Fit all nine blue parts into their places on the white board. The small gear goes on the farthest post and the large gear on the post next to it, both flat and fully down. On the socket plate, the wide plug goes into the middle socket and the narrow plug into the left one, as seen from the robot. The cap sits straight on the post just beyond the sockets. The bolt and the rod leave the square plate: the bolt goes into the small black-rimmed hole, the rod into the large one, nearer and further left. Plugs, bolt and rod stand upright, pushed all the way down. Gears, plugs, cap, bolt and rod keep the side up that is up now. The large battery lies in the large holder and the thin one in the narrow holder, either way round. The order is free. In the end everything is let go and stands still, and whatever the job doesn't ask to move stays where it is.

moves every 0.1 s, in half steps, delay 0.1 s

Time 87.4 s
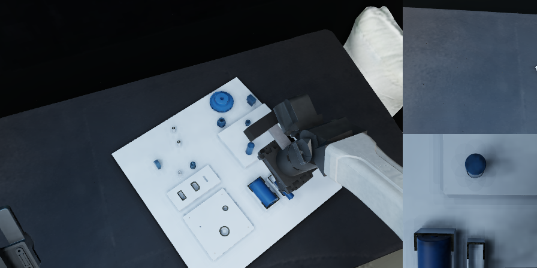C563 R547679307483597516581504559011 L426639270474569567593499537074

R494478524500502491490
R489484528506502494490
R487490532508502498490
R486496531510502499490
R486500531509502500490
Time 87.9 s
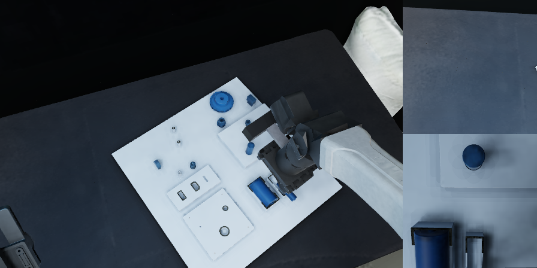C563 R547680307486598514581503558011 L426639270474569567593499537074

R488498526507502499490
R490496519
R490494519
R490494519
R490494519
R490492519
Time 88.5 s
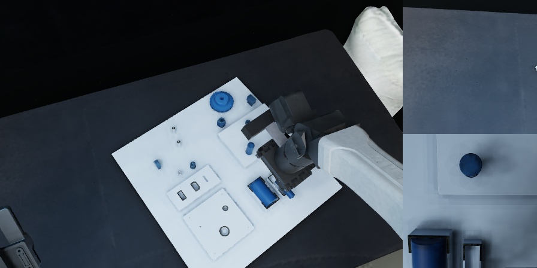C563 R547681308486598514581503558011 L426639270474569567593499537074

R490490518
R492488519506500501490
R494488515
R498494508
hold
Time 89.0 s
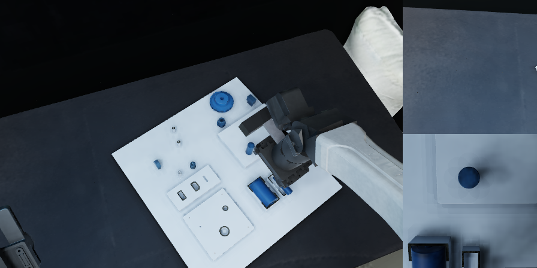C563 R546679310487598517581501558011 L426639270474569567593499537074

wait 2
R499504502
R498510504
R499512502
R500514500
R500516496
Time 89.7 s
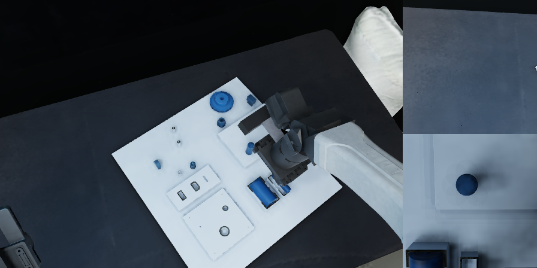C563 R545680311486597518581501558011 L426639270474569567593499537074

R501518494
R504518488
R505520487
R504520484
R505520482495500497490
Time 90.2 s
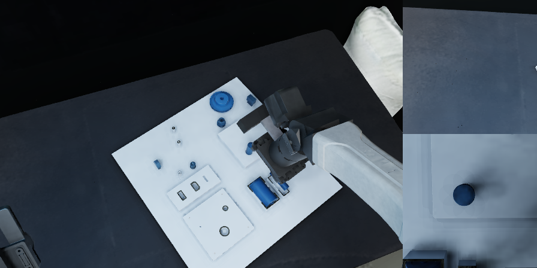C563 R545681313485597520581500558011 L426639270474569567593499537074

R506522481493500496490
R507522479493500496490
R506522481492500498490
R504520480494500499490
R503520481494500499490
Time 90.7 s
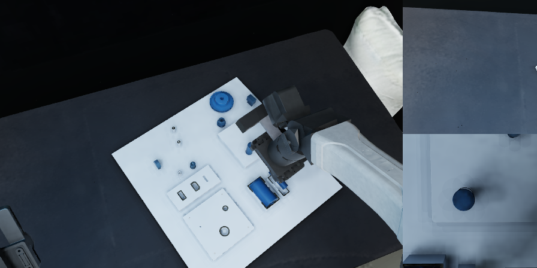C563 R544682314485597520581500558011 L426639270474569567593499537074

R503520481494500499490
R504520480494500499490
R504520480494500499490
R502520479493500501490
R502520479491500500490
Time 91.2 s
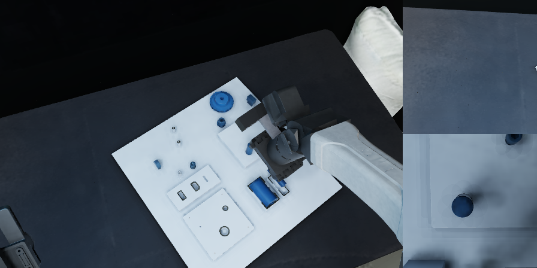C563 R544682315485596522581499558011 L426639270474569567593499537074

R505520478495500502490
R508520477498500504490
R509520475502500505490
R511514472503500506490
R509512471502498508490
